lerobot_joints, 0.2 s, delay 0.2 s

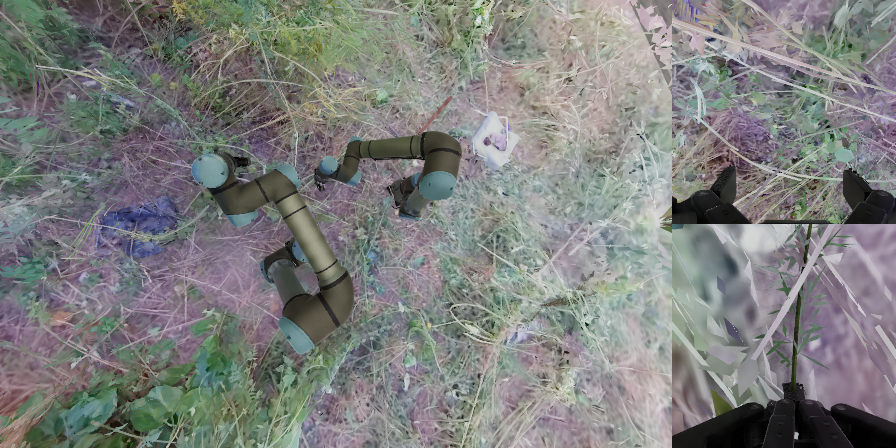R joints -226 -70 118 -139 -91 -30, 273 96 18, 0 0 -100, -96 27 0, 2. L joints 92 -113 109 -110 -100 20, 419 449 396, 40 -15 -91, 34 94 0, 87. Camera 64 443 1243, -3 -26 -97, -48 -84 24
{"right_j1.pos": -225.7, "right_j2.pos": -69.9, "right_j3.pos": 118.1, "right_j4.pos": -138.9, "right_j5.pos": -90.7, "right_j6.pos": -29.9, "right_grip.pos": 2, "left_j1.pos": 91.7, "left_j2.pos": -112.9, "left_j3.pos": 108.6, "left_j4.pos": -109.5, "left_j5.pos": -99.9, "left_j6.pos": 20.4, "left_grip.pos": 100}

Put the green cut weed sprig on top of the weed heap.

{"right_j1.pos": -225.8, "right_j2.pos": -72.4, "right_j3.pos": 117.2, "right_j4.pos": -135.5, "right_j5.pos": -90.7, "right_j6.pos": -29.9, "right_grip.pos": 0, "left_j1.pos": 91.7, "left_j2.pos": -112.9, "left_j3.pos": 108.6, "left_j4.pos": -109.5, "left_j5.pos": -99.8, "left_j6.pos": 20.4, "left_grip.pos": 100}
